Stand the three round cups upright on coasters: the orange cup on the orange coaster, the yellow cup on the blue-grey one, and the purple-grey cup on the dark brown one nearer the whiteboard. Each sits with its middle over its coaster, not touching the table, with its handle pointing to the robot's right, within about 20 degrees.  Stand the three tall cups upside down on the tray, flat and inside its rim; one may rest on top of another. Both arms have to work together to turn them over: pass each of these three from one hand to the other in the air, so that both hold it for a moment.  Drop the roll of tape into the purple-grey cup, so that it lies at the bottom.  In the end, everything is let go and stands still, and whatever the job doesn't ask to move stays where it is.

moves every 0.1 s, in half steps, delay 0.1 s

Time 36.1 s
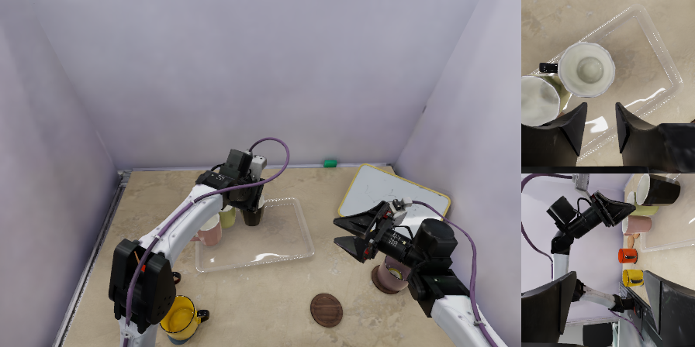C545 R547642346427513567520598503089 L496671387535576555588494452036

L554488537521536498500
L541478520516524493500
L538462516516518491500
L538454516517516487500
L538454516515514487500
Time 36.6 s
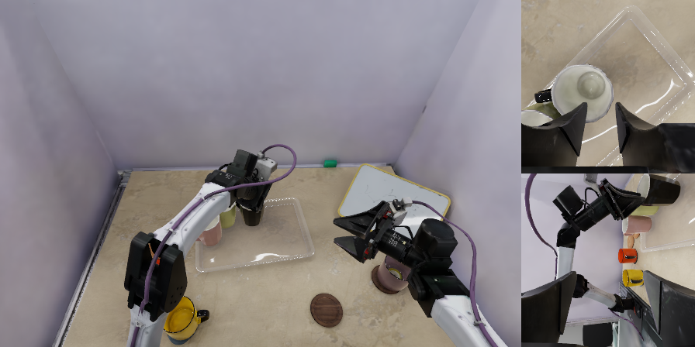C545 R547642346427513567520598503089 L498675390538576553582499443036

L538454516515512487500
L536456515515512487500
L532460512513510488500
L523472509508508491500
L511484504505504495500
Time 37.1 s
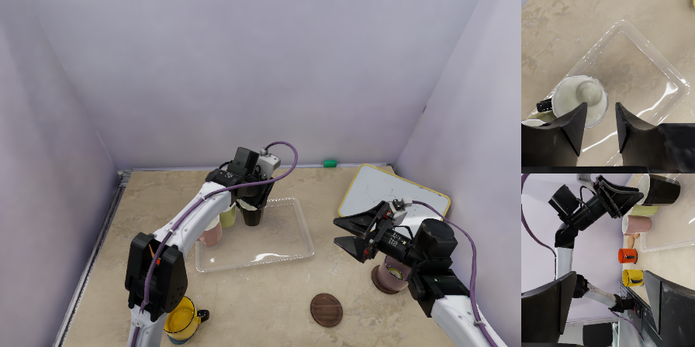C545 R547642346427513567520598503089 L503670391544571555579498439036

L504494503
L496504499
L494506497
L495508495
L495508495
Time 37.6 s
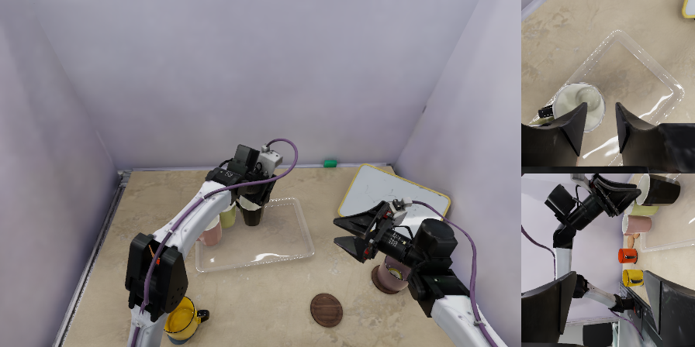C545 R547642346427513567520598503089 L504668392546569556578498438036

L495508495
L495508495
L495508495
L494504497
L496500499
L498494502
L498494502
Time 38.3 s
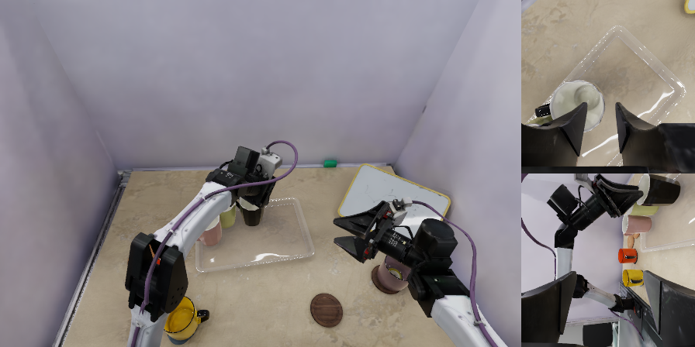C545 R547642346427513567520598503089 L504670392545570555578498438036

R491472502522494504500 L498502502500498502500
R483446503541488510500 L498512502498498502500
R465450503553478519500 L498536500493498505500
R449470500555466523500 L500560500489498506500
R438504506544460523500 L500580500484498507500
R437512510539458522500 L502596498482498509500
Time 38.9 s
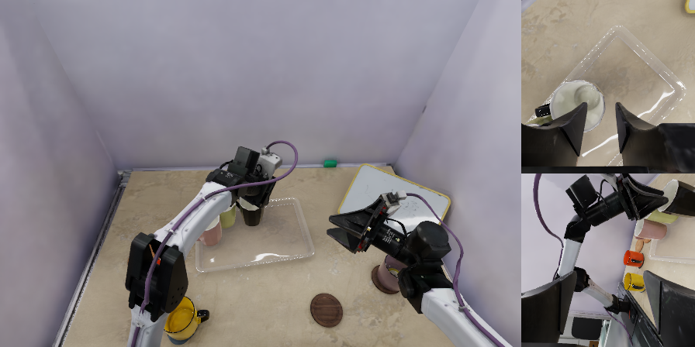C545 R541640349418494558511596525089 L503672392545571554578498438036

R452500505533466517500 L500592498484498509500
R467488500530474514500 L500574498486498507500
R485468493527484509500 L500548500491500504500
R493460493523492509500 L502532500
R497470493515496505500 L502524500
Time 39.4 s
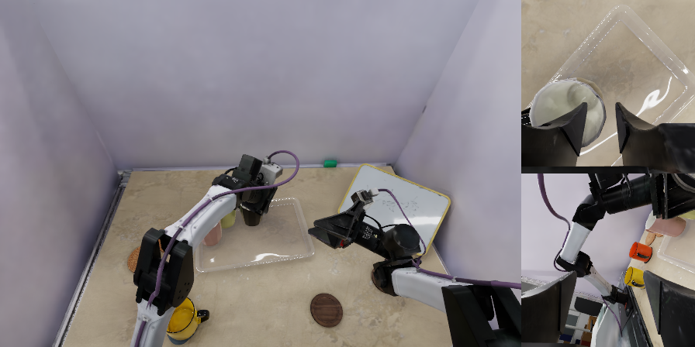C545 R534643350412483543500593537089 L503682391542576549578496438036

R498480498507496504500 L502522500
R498486500 L502522500496498501464
R498490502 L502522500496498501464
R500492502 L502522500498498502476
L498520500495498503493
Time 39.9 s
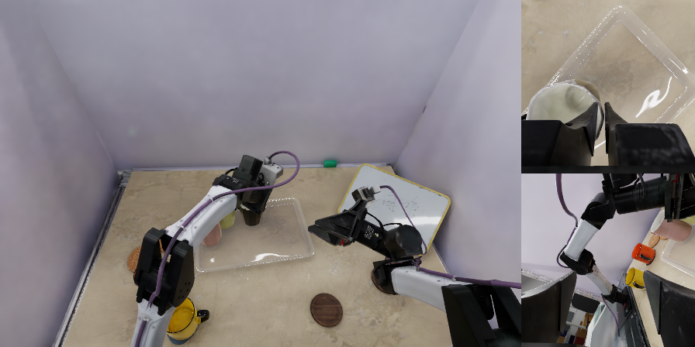C545 R534641350411480541498591541089 L504682391543576549578496438007

L499518496491498504493
L500512490489498506493
L515462505498498502493
L529412516509500494493
L531340516522496480493
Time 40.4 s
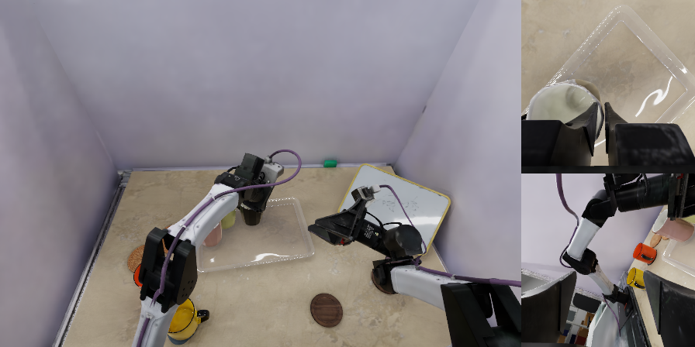C545 R534641350411480541498592540089 L505682393540578548579496439007

L531274508536492464493
L522234490539480445493
L513202474539472426493
L503210452528462410493
L499236443518456396493
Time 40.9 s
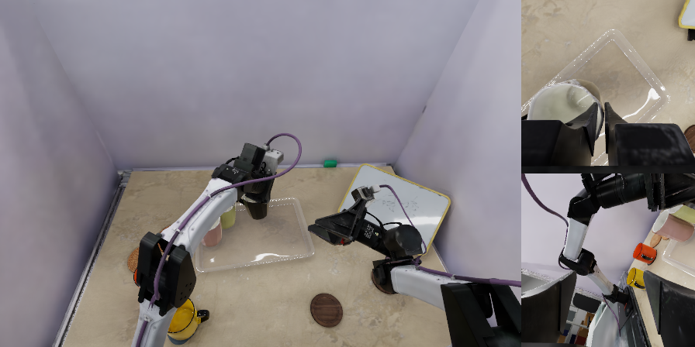C545 R534641350411480541498592540089 L507662389547568556585482451007

L494290436502454388493
L488338435488454386493
L486360436478456384493
L486358434476458381493
L490340429477464377493
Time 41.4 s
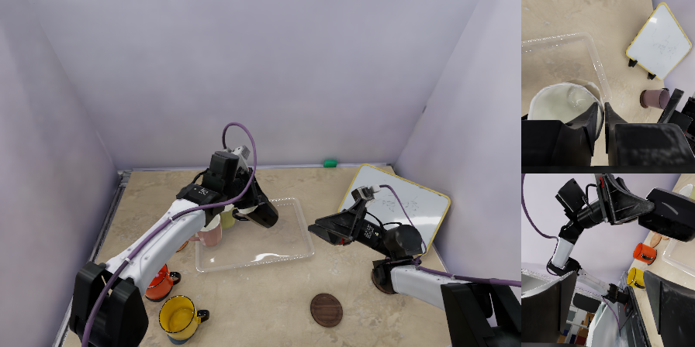C545 R534641350411480541498592540089 L503653374556554562574434491007

L490324425480468374493
L488326424481474378493
L484340424480478384493
L487364432481486398493
L487382440484490413493
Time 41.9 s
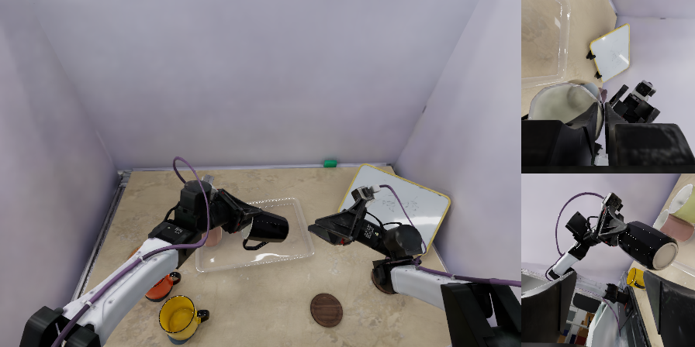C545 R534641350411480541498592540089 L499647359565538566525407529007

L492390458495496432493
L494394468504498448493
L498392479516502460493
L497392483522504470493
L499394485525504474493
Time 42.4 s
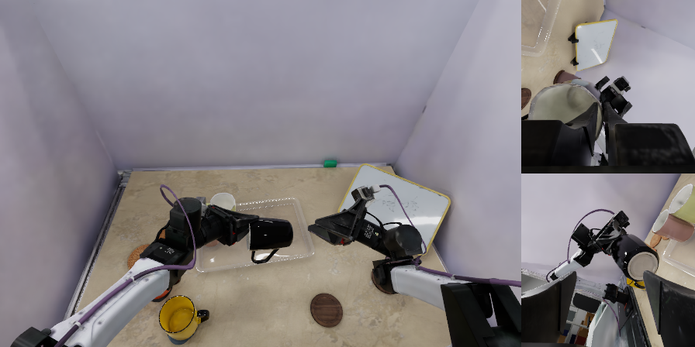C545 R534641350411480541498592540089 L498646355569533565503410543007

L497398485527504479493
L497402485528504481493
L497402485528506481493
L497408485528506483493
L500428490523504486493
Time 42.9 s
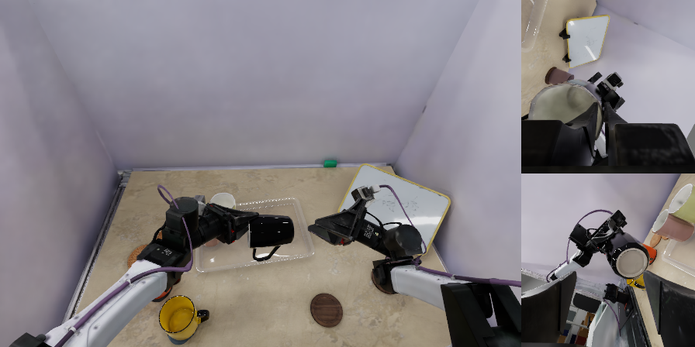C545 R534641350411480541498592540089 L498639354571526566498408539007

L501456496516502493493
L502482502507500497493
L501502506
L501506506
L501506506
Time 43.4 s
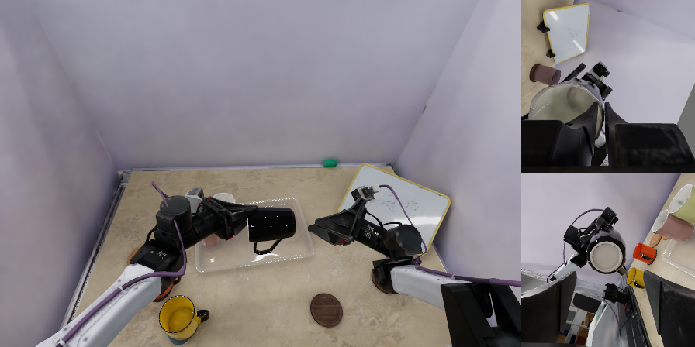C545 R534641350411480541498592540089 L498633353573518566494405532007

L501506506
L501506506
L501506506
L501506506
L499506506
L499504506
L499502504
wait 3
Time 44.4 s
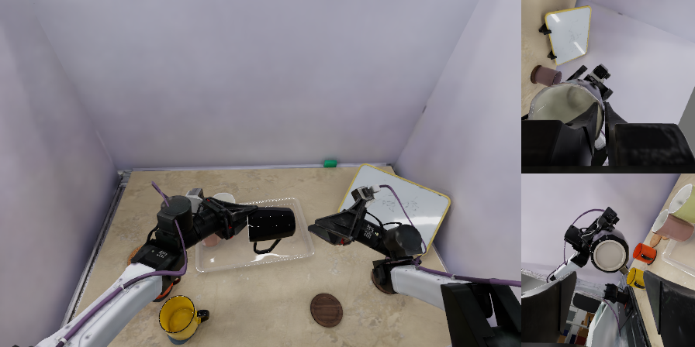C545 R534641350411480541498592540089 L498634354572519567494406532007

hold
R493498505
R484496507500498498500
R460494508
R438498506498496498500
R422504503
R419508507
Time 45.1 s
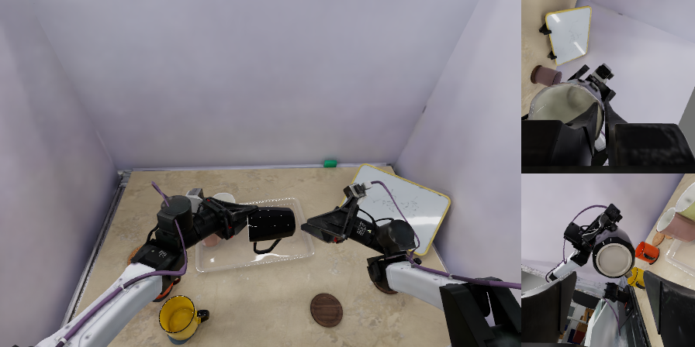C545 R525639349409480535497591541089 L498633354572519567494406533007

R436508512496510499500
R454506517498512500500
R478504520498512502500
R492504521498510502500
R497502516498508502460
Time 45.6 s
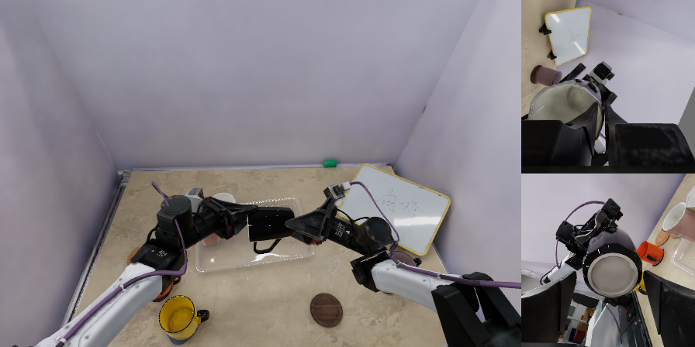C545 R516641349409482537498592540089 L498633354572519567494406533007

R498500510500506502460
R498498508502506500460
R498498508502504500460
R498498508502504500460
R498498508502504500460
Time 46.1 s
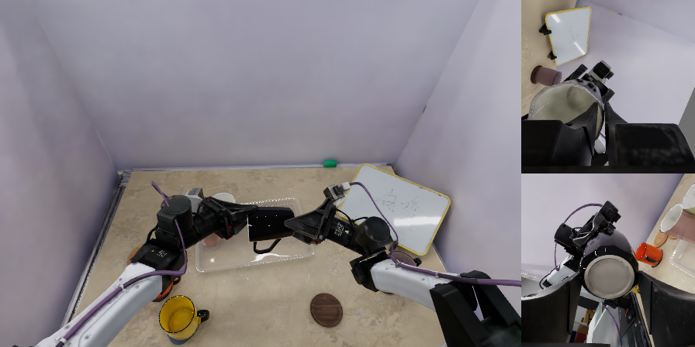C545 R516641349409482538498592540072 L498633354572519567494406532007

R499498506
R499498506
R499500504
hold
hold
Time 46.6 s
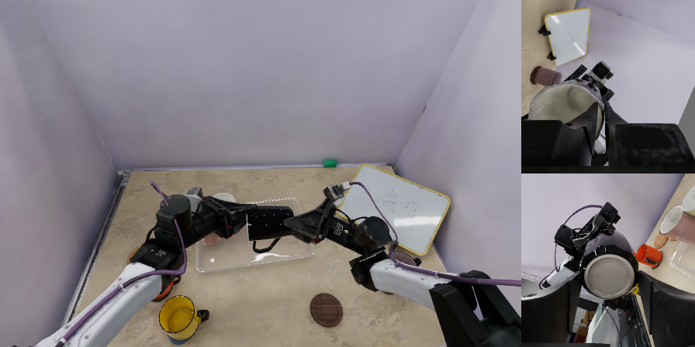C545 R516641350410482538498592540072 L497633354572519567494406532007

L500502498500502500530
L500502498500502500530
L500502498500502500526
R502490498 L503510494
R513488494 L493506482498508502500
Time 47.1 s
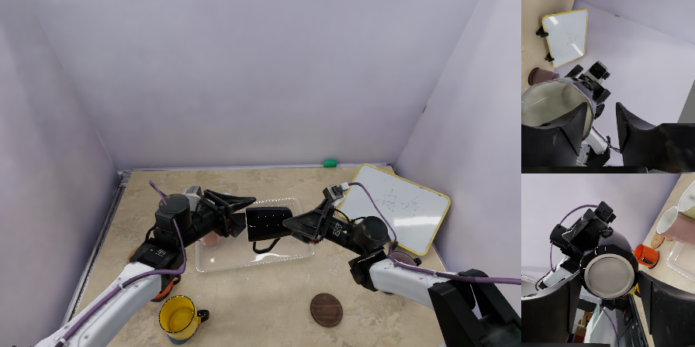C545 R515642350410483539500592540072 L497632355571517568493405531037

R524486491502496502490 L483500472500514502500
R548500505499504496490 L448492465509514504500
R570512518498514489490 L416484461519512508500
R564542529495524473490 L381502450535502521520
R542570527490528457490 L365526441546496534520
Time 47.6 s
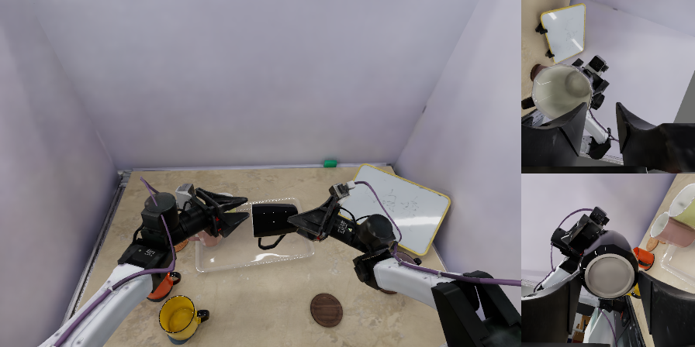C545 R523644356413488547508592538072 L487626352574511567495403522041

R506586513492522435490 L382576438543494543539
R488592510494516417490 L401608444533492547525
R481574515503504401490 L434606461521494541526
R482552519509492392490 L453592470512494531509
R490538518512478388490 L474566485504496521506
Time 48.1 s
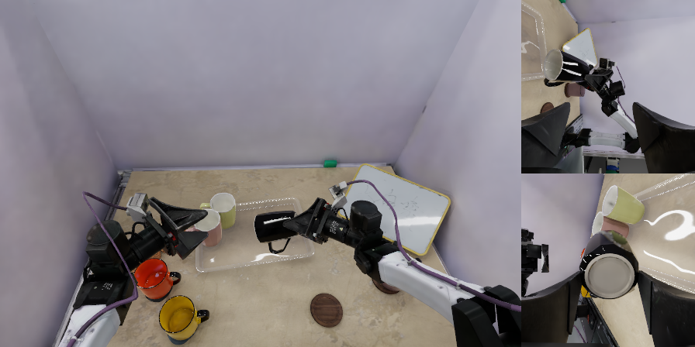C545 R521660362425532558556577530072 L468634343567508574516401496088

R493548515506468385490 L485556491498498512500
R496564509498456385490 L491550496492498509500
R497570504491450388490 L493548496491496504500
R489554512493446403490 L490548498489496504500
R480536520498446418490 L490548498487496504500
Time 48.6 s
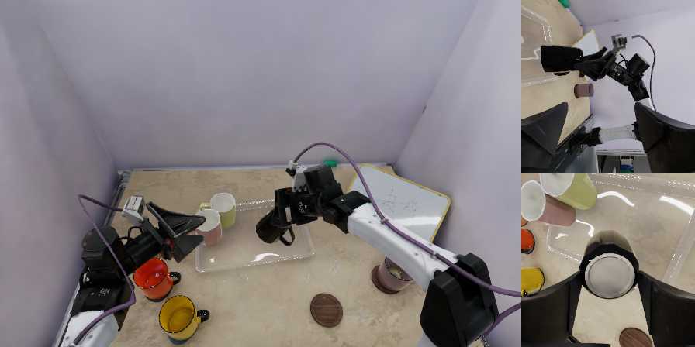C545 R516668371452575546584523550072 L467636341567508574520402493088

R476538518497452440490 L490540500489496502500
R478550510496460456490 L494528501491496502500
R494552491493474474490 L498520500492498500500
R503544482491484486490 L498510500494498501500
R502518482494492497490 L498504502
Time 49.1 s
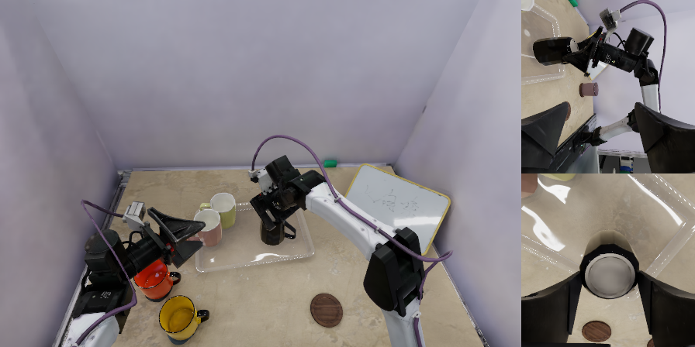C545 R513679376469588536574498568072 L466640341566512574521402497088

R497500485497494506490
R493498486495496507490
R491496486494496509490 L499496504
R488490487496498509490 L500496502
R488490487496498509490 L500494502
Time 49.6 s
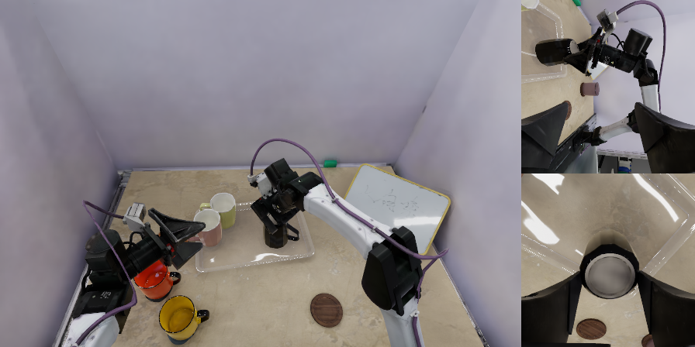C545 R514680375471589535573496569072 L466641341566513574521402499088

R488492487496498509490 L502494500
R490492488496498509490 L502494500
R490490490496498507490 L502494500
R493486495500500508490 L502494500
R494482501503502507490 L500494500
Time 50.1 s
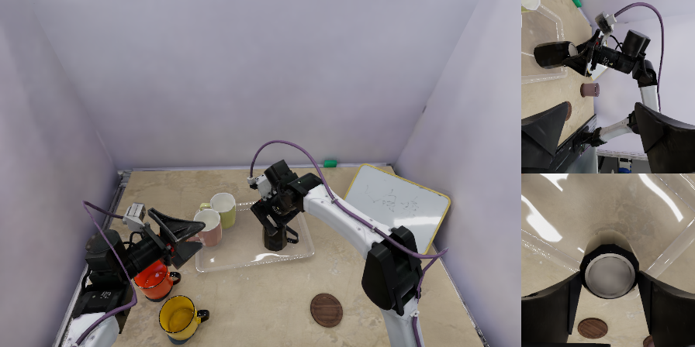C545 R513681374469589532571500570072 L465641341565513575521402499088

R496482501503502505490 L500494500
R497480504 L500494500
R499482504 L502496500
R499484504 L502496500
R499488504 L500496500
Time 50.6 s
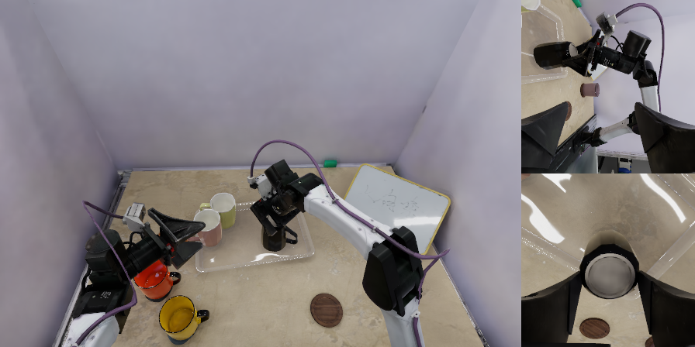C545 R513680374468589533572500569072 L465641341565513575521402499088

R499494504 L500496500
L500496500
L500496500
L500496500
R499512504502500500490 L500496500
R499522506504502503490 L502496500
R499532506 L500496500
R502540500 L500496500
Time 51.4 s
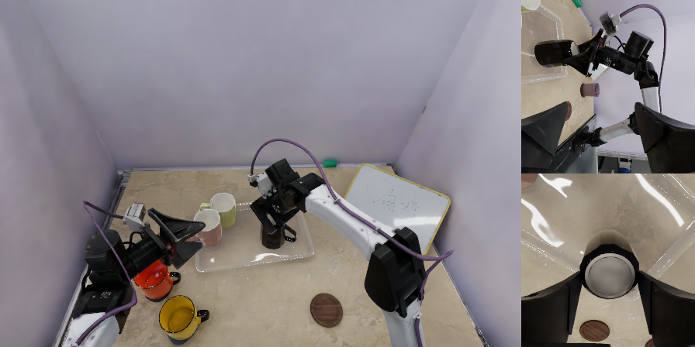C545 R512680374466587535572500569072 L465641341565513575521402499088

R502534500 L500496500
R502524502 L502496500
R502524500
R505524497
R507524495496500497519
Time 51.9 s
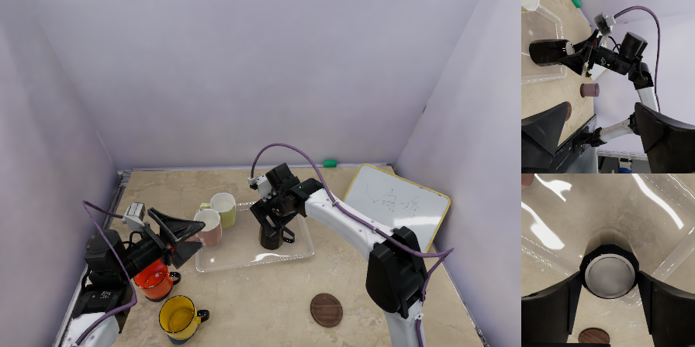C545 R511682375465586537572500569072 L465641341565513575521402498088

R507524493496500497519
R507524493496500497518
R511530488493500495500
R513510486495500495500
R511484488500500500500
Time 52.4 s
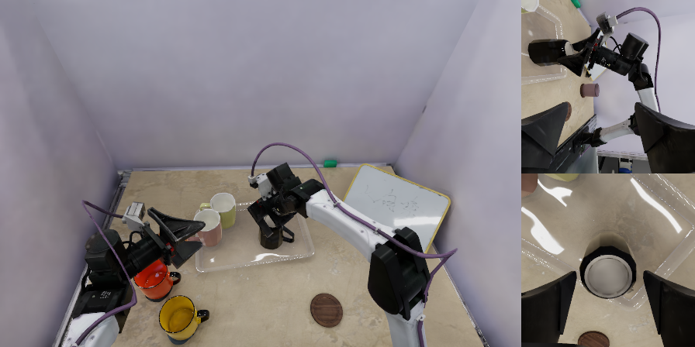C545 R511682376464585539572500569089 L465641342565513575521402498088

R504430491510502510500
R500382492520504522500
R498346487522512541500
R502334482521518557500
R521370465504530574500
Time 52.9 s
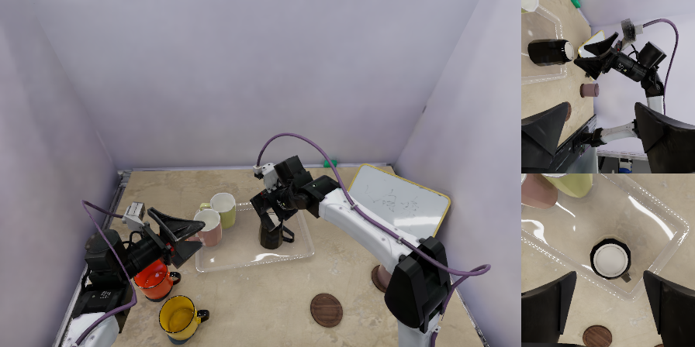C545 R511661373453573549574503567089 L465641342565513575521402498088

R541412459487538585500
R561446451471542594500
R563454447463540603500
R561446441462534609500
R560432434465530613500
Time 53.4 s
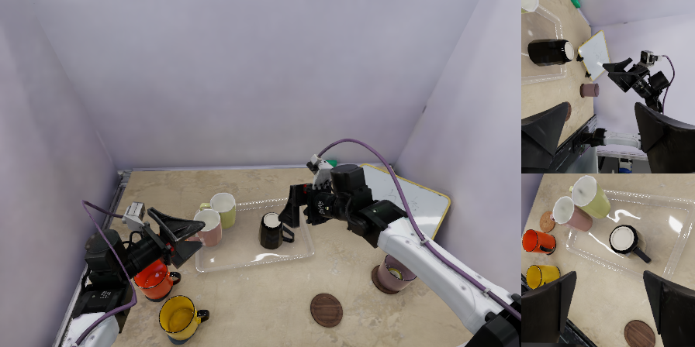C545 R526649360436549559576551540089 L465641342565513575521402498088

R566436433466524612500
R572444433464520609500
R570462446465516593500
R566476456466510579500
R544484472472504558500
